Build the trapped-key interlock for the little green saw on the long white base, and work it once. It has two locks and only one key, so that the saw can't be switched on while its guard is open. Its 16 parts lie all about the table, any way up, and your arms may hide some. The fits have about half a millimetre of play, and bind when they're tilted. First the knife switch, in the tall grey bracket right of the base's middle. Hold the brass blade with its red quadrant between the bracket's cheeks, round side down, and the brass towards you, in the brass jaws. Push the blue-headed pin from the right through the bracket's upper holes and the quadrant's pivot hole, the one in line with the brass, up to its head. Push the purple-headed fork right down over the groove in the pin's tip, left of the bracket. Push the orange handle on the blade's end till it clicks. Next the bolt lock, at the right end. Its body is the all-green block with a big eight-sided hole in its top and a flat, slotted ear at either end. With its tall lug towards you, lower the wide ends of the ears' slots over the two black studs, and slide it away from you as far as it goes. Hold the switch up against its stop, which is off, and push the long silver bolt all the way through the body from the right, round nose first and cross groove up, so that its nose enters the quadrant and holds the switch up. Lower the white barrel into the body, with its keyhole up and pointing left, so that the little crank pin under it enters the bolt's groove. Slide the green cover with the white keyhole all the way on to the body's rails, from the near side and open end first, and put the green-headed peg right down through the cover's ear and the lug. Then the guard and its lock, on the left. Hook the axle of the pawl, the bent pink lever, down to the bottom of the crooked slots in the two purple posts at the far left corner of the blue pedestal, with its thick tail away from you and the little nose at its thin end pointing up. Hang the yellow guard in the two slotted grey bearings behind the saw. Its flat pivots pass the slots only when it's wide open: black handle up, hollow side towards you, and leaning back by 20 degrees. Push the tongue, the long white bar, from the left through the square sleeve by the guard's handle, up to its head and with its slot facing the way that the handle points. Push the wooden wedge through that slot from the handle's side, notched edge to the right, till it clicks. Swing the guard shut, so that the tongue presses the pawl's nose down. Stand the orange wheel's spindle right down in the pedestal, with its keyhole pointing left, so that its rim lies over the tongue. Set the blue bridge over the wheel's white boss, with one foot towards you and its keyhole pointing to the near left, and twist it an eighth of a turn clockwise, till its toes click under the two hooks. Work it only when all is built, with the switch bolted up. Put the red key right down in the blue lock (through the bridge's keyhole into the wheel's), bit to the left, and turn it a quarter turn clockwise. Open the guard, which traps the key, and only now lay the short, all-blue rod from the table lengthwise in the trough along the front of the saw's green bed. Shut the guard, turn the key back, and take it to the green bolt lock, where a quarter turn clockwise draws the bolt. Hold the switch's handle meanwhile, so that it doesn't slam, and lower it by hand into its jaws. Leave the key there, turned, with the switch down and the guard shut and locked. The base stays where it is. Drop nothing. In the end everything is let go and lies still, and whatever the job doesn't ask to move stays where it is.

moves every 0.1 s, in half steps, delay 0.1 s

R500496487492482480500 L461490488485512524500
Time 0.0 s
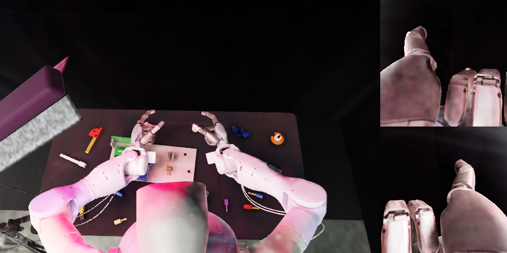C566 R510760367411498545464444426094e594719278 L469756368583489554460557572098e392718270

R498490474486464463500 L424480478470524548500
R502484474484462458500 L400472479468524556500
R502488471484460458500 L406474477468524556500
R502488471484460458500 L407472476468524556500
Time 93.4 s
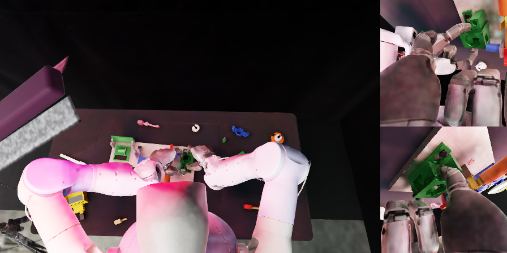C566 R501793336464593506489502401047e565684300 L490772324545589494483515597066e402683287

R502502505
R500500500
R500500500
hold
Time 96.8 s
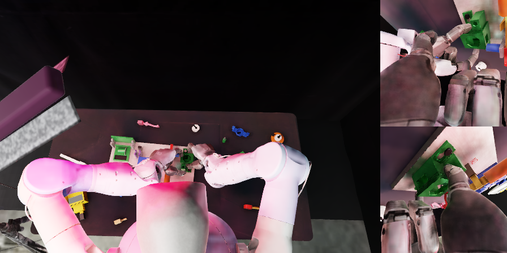C566 R502794338464593506489502401059e566685300 L490772324545589494483515597066e402683287

R500500509
R501498507
R500500500500500500500
hold
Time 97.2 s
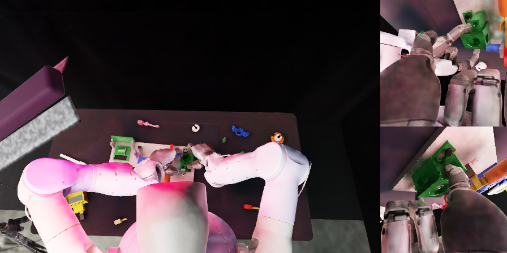C566 R501794338464593505490502401060e566685299 L490772324545589494483515597066e402683287

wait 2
R500488496
R501476489
R505466487
R506460485
R511456483
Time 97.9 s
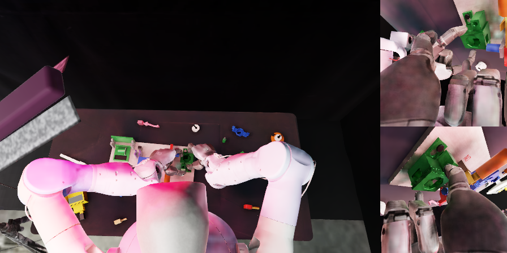C566 R502788335464593505490502401060e568680298 L490772324545589494483515597066e402683287

R521452482499500502500
R559472491497502510500
R595494500495504518500
R607506498496508520491
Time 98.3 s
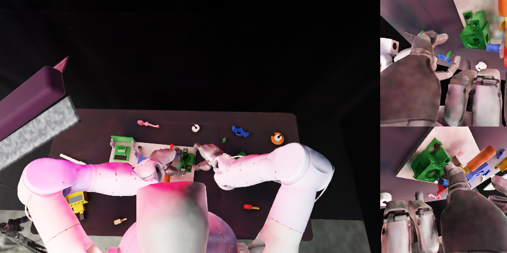C566 R511781333459591504489500401060e577674293 L490772324545589494483515597066e402683287

R606506497499510520491
R606508501500514513491e590530437
R607512507502514510495e577528436
R606514509502516505493
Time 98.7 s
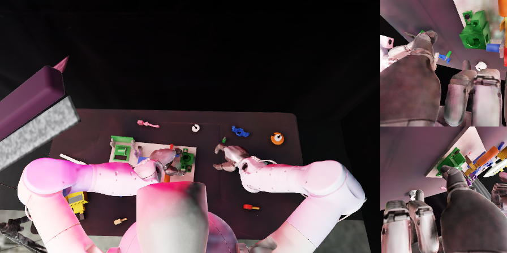C566 R534783333449586508481497402049e597679281 L490772324545589494483515597066e402683287

R605514508501516498500
R603510507500516496495
R605510503501516494500
R606510497500514491500
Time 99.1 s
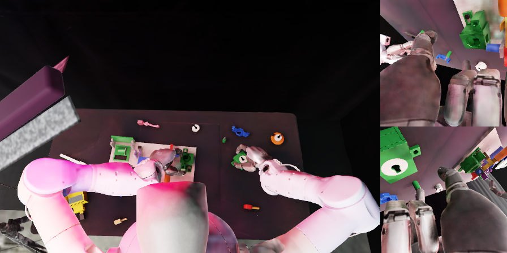C566 R556785335451586514469498405041e606681271 L490772324545589494483515597066e402683287

R604508492498514490500
R602506486498514490500
R602506479497514489500
R601506472497512489500
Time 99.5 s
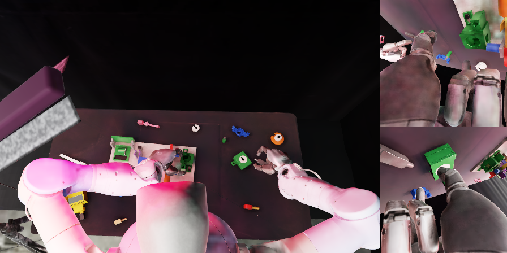C566 R579787333459590518459500409040e611680262 L490772324545589494483515597066e402683287

R599504466497512489500
R596502460495512488500
R591500456495510488500
R552500473497506494500
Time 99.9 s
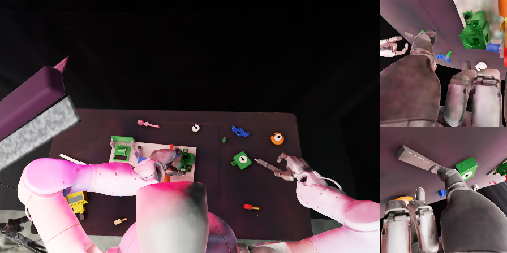C566 R600788325469593519451501413040e614678255 L490772324545589494483515597066e402683287

R514498496
hold
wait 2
R495526502502498501500
R491552504
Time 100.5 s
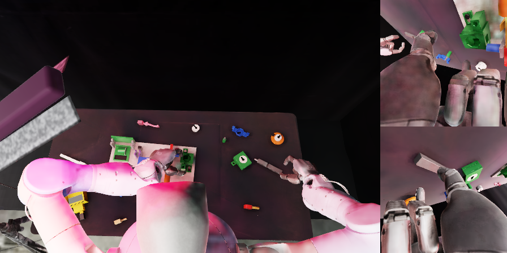C566 R604789323471594519450502413040e614678254 L490772324545589494483515597066e402683287

R494556503
R494550503
R495530502500500500488
R495512502500500500488
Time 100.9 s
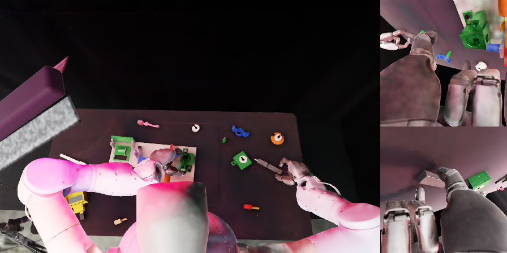C566 R602799324470594519450502413036e615687256 L490772324545589494483515597066e402683287

R495504504500500500490
R498502504500500500495
R499500502500500500476
R500500500500500500479
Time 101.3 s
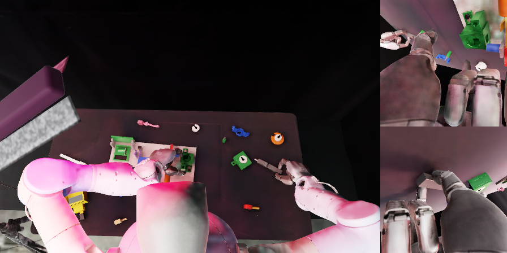C566 R602800324470594519451502413020e614688257 L490772324545589494483515597066e402683287

R500500500500500500484
R499500502500500500484
R499500502500500500484
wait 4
R493470505 L517508489511526510500
R488442510502500501490 L533518477523554521500
R460432529507498504490 L535524473524562526500e574458532
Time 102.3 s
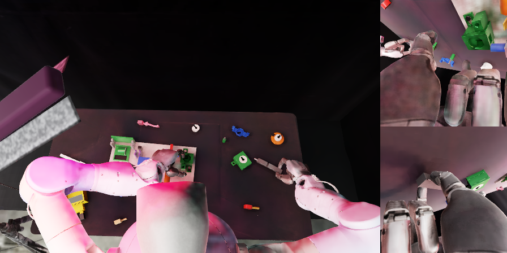C566 R601796325470594518451501413017e615685256 L493773323539592494496509600066e405682288

R433434541509496505490 L530526473524560526500e583454530
R415442537507490504490 L525526475526560527500
R408454528505486503490 L520530475527558530500
R400470522502480501490 L513530480526556532500
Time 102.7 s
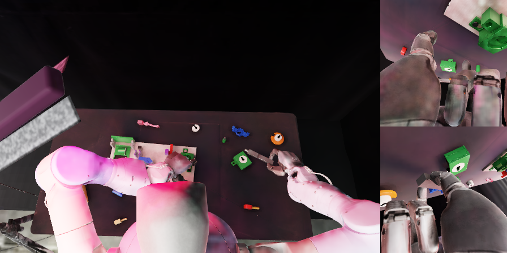C566 R586783332466592521455504411017e613679256 L499779317517598499540494592066e421674294

R393484514501476498490 L508530484528556533500
R392504507499476497490 L507530490531556532500
R394518503500474496490 L505530496532554533500
R396532499498476495490 L503526504534552534500
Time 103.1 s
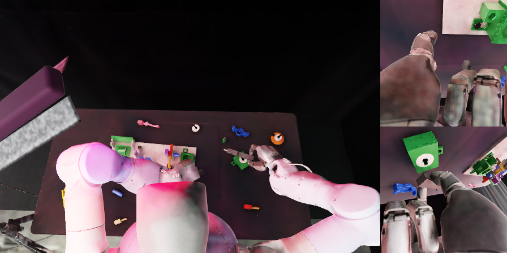C566 R564782335465592516471505405017e607676267 L501786314497598518575491565066e436671296

R398540500496478495490 L503522511536550535500e539510503
R402548501495480497490 L507516517539548534500e528516503
R403552499495482497490 L507512522540544532500
R445532498496490498490 L505506512524526519500
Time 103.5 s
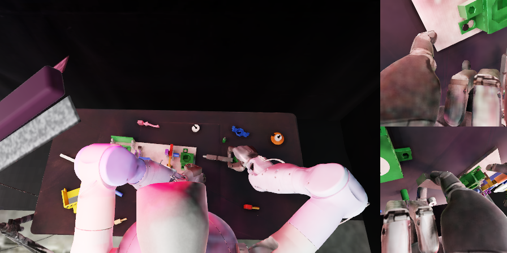C566 R542791335466594507486502401017e597680281 L502790317485586548595499531066e446672296

R485508499 L503500504506506506500e500504500
Le487504502
hold
hold
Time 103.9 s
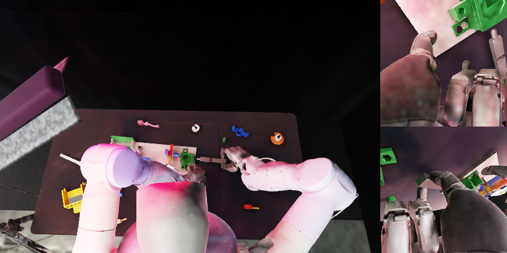C566 R538793334466594505489501401017e593683286 L502790318484582555597503525066e450672295

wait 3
R494500503
R486500504501500503490
R485500503
R485500503498498504490
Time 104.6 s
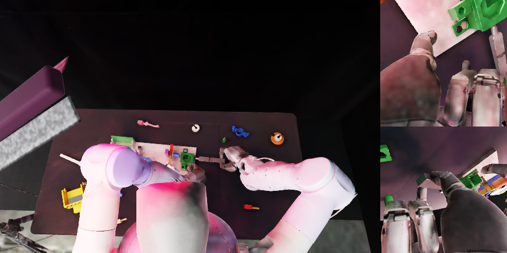C566 R536793335465594505489501401017e592683286 L502790318484582555597503525066e450672295

R492500503
hold
hold
hold
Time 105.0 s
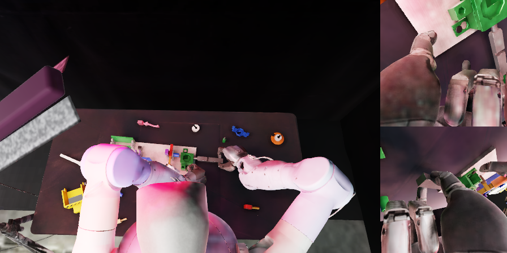C566 R535793335464593504490501401017e592684287 L502790318484582555597503525066e450672295

R498500499
R494502499
R493502501
R493500501
R493498501
R493498501
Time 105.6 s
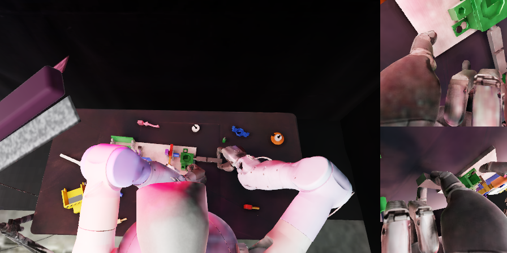C566 R533794335464593504490500401017e591684287 L502790318484582555597503525066e450672295

R494500503
R492500503501502498490
R493498501
R493498501
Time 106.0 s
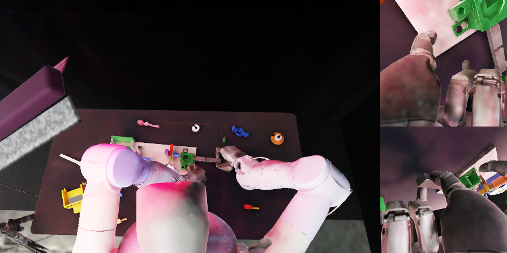C566 R532794335465593504489500401017e590684288 L502790318484582555597503525066e450672295

R492498503
R492500503
R495500502
R495500502
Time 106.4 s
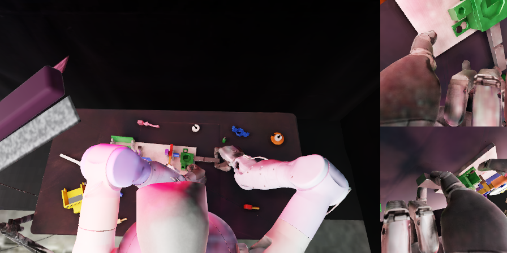C566 R531794335465593504489501401017e589684288 L502790318484582555597503525066e450672295

R493498501
R493498501e504506497
R492498503e504506497
R495500502
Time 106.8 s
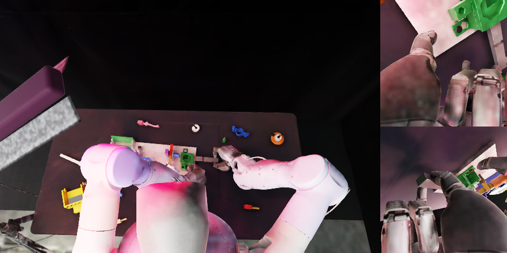C566 R529793335465593505489501401017e589685288 L502790318484582555597503525066e450672295

R495500502
R496500500
R495500502
R493500501
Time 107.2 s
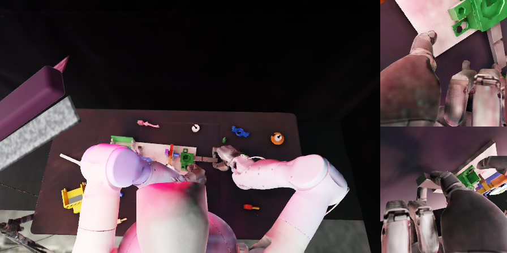C566 R528794336465593505489501401017e589685289 L502790318484582555597503525066e450672295

R493500501
R493500501
R495500502
R495500502
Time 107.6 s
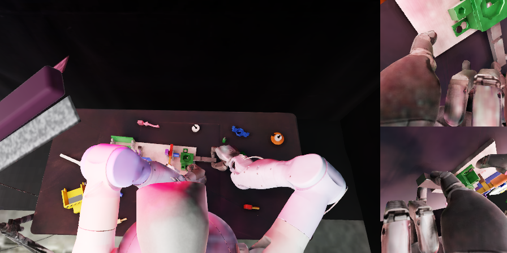C566 R527794336465593505489501401017e588685289 L502790318484582555597503525066e450672295

R493500501
R493500501
R493500501
R493500501
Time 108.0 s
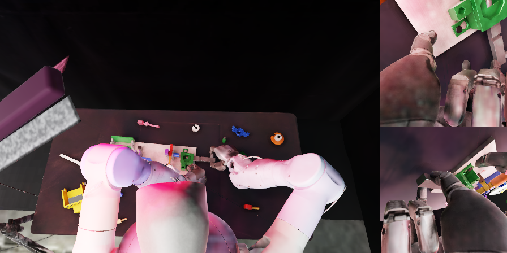C566 R526794336465593505489501401017e587685290 L502790318484582555597503525066e450672295

R495500502
R495500502
R495500502
R493500501
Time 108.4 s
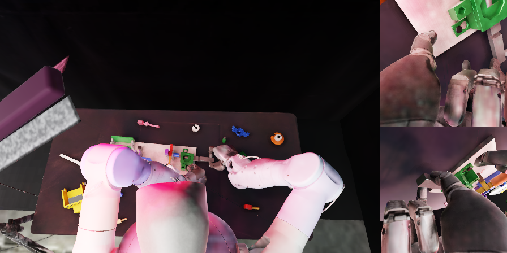C566 R524794336465593505489501401017e587685290 L502790318484582555597503525066e450672295

R493500501
R493500501
R496500500
R496500500
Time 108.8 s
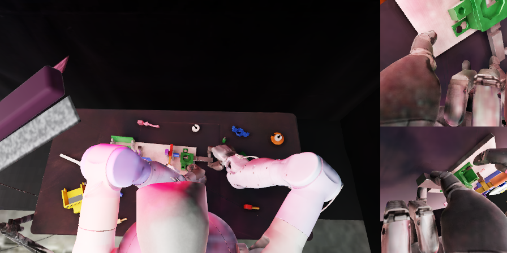C566 R523794336465593505489501401017e586686291 L502790318484582555597503525066e450672295

R495500502
R493500501
R493500501
R493500501
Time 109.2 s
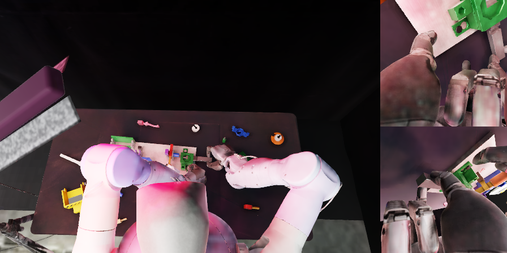C566 R522794336465593505489501401017e585686291 L502790318484582555597503525066e450672295

R495498502
R495498502
R493500501
R493500501
